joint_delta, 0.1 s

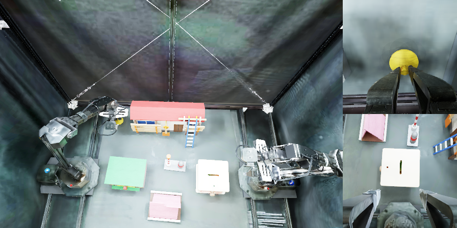R joints -1 -50 20 0 92 0, -4 -301 340, 1 45 -89, 100 0 1, 54. L joints 62 10 24 0 56 151, 322 298 42, -1 1 -100, 1 100 1, 11. Camera -216 4 1238, 43 -1 -90, 2 -100 2

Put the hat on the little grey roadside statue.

R500500500500500500499 L497447478496578507494
